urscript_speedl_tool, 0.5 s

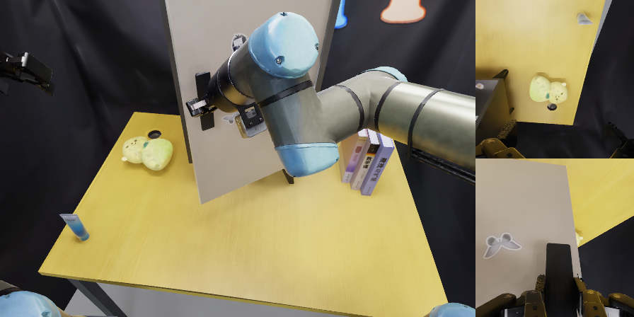R -67 382 511, -41 71 57, -81 -1 -58, 32. L -409 328 498, 2 88 47, -100 0 4, 88. Camera 896, 0 73 69, 100 1 0

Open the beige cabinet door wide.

speedl(in_tool([0.044, -0.006, -0.041, -0.15, -0.02, -0.14]), a=5) # right
rq_move(255) # right
speedl(in_tool([0.000, 0.000, 0.000, 0.00, 0.00, 0.00]), a=5) # left
rq_move(0) # left
